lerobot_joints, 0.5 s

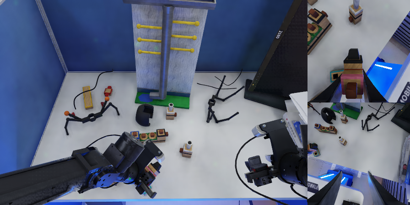R joints 2 46 58 -65 -7 -8, 216 -271 216, 54 15 -83, 25 -97 -2, 57. L joints -49 93 56 -23 6 2, 245 8 73, 23 -47 -85, -79 -60 11, 31. Camera -2 2 703, 65 -3 -76, -3 -100 1
{"right_j1.pos": 2.2, "right_j2.pos": 46.0, "right_j3.pos": 57.8, "right_j4.pos": -64.8, "right_j5.pos": -6.7, "right_j6.pos": -8.2, "right_grip.pos": 65, "left_j1.pos": -49.0, "left_j2.pos": 93.1, "left_j3.pos": 55.9, "left_j4.pos": -22.5, "left_j5.pos": 6.3, "left_j6.pos": 2.2, "left_grip.pos": 35}

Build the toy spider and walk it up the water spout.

{"right_j1.pos": 1.5, "right_j2.pos": 46.0, "right_j3.pos": 57.7, "right_j4.pos": -64.3, "right_j5.pos": -6.3, "right_j6.pos": -9.0, "right_grip.pos": 65, "left_j1.pos": -49.2, "left_j2.pos": 99.6, "left_j3.pos": 68.4, "left_j4.pos": -43.3, "left_j5.pos": -1.7, "left_j6.pos": -1.0, "left_grip.pos": 0}
